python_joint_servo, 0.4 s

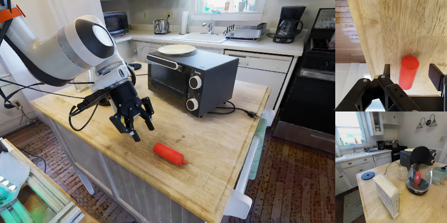R joints 7 1 -44 -155 -74 153 126, 315 -282 64, -5 -49 -87, 100 -8 -1, 60. Camera 33 -565 399, 69 47 -55, 54 -84 -4
arm.servo_j([0.129, 0.015, -0.767, -2.708, -1.287, 2.678, 2.203])
arm.gripper.move(0.060)

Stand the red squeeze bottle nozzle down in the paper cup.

arm.servo_j([0.130, -0.005, -0.756, -2.685, -1.321, 2.628, 2.232])
arm.gripper.move(0.061)
